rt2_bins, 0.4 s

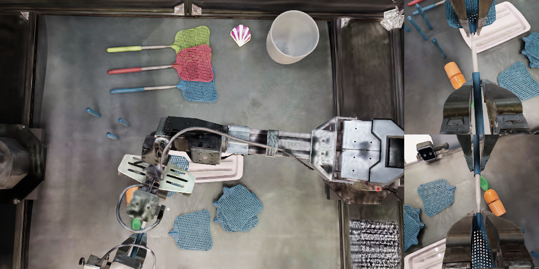R -75 73 153, -58 18 -80, 31 95 -1, 8. L -161 102 141, 68 -26 -69, -34 -94 1, 11. Camera 0 -9 854, 10 -4 -99, 1 -100 4

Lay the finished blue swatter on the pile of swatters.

0 127 128 129 128 128 128 255 127 129 127 128 128 127 255
